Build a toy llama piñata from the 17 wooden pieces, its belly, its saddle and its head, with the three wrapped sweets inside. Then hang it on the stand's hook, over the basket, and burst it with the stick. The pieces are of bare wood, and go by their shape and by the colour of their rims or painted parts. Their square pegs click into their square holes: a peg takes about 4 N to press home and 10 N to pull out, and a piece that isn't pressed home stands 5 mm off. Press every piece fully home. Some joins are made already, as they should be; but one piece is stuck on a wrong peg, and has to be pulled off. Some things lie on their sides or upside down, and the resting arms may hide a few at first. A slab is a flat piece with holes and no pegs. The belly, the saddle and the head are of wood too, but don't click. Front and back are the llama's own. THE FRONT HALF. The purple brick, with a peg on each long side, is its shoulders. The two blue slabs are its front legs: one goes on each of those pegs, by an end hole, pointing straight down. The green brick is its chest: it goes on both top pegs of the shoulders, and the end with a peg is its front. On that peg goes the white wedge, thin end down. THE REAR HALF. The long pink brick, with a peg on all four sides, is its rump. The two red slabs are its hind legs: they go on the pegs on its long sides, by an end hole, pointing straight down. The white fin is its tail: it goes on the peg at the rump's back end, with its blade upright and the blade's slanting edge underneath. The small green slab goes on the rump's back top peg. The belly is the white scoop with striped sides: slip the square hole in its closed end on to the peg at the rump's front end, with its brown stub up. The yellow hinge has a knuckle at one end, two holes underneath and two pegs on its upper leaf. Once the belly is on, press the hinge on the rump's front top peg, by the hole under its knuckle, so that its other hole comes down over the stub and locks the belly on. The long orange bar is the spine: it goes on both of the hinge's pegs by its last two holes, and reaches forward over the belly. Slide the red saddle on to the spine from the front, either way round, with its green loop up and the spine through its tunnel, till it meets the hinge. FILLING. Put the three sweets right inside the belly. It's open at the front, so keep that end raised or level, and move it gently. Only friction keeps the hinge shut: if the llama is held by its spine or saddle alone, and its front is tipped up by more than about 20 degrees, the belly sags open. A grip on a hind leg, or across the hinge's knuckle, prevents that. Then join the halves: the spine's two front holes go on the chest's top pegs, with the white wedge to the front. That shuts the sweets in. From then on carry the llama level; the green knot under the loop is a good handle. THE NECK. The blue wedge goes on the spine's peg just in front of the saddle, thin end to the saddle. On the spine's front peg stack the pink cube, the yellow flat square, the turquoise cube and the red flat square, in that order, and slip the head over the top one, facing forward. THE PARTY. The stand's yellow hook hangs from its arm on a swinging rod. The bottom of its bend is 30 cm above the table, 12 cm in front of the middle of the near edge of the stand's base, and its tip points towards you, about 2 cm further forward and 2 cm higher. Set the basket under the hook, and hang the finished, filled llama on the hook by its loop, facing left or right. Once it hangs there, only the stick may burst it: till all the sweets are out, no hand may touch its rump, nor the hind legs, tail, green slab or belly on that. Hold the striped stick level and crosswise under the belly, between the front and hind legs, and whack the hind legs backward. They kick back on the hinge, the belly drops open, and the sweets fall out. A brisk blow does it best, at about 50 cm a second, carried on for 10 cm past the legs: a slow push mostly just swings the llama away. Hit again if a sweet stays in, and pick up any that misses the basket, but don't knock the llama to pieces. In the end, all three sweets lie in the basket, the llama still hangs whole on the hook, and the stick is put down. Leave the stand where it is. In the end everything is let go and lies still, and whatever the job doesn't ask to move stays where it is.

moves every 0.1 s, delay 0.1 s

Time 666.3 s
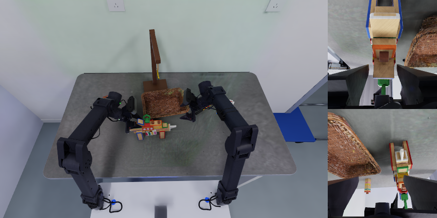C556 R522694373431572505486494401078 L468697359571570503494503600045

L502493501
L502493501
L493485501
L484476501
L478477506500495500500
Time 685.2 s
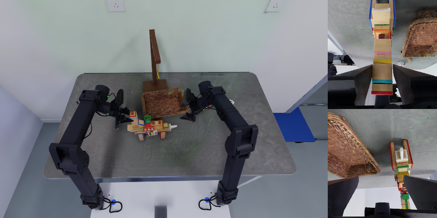C556 R522694373431572505486494401078 L460682358573568504494502600031

L501502498
L500502500
L499502501
L499502501
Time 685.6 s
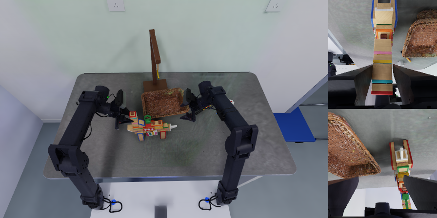C556 R522694373431572505486494401078 L460682357573568504492503600031

L500502501
L500502501
L499502501
L499502501
L499502501
L500502501
L500502501
L499502501
L499502501
L499502501
L499502501
L499502501
L499502501
L500502501
L501502500
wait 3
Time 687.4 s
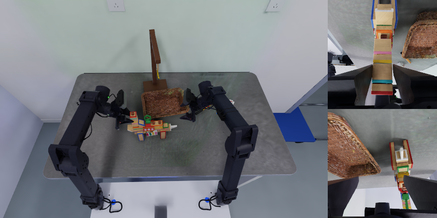C556 R522694373431572505486494401078 L460683357572569504492503600031

hold
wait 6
L500501501
L500502501
L500503501
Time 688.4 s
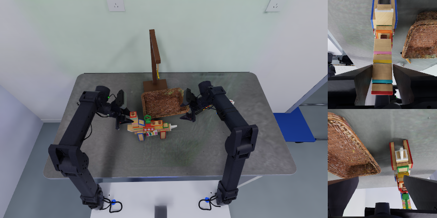C556 R522694373431572505486494401078 L460683357572569504492503600031

L500503500
L500503500
L500503500
L500503500
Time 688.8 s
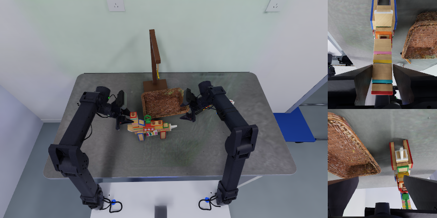C556 R522694373431572505486494401078 L460684357572569505492502600031

L500504500
L500504500
L500504500
L500503500
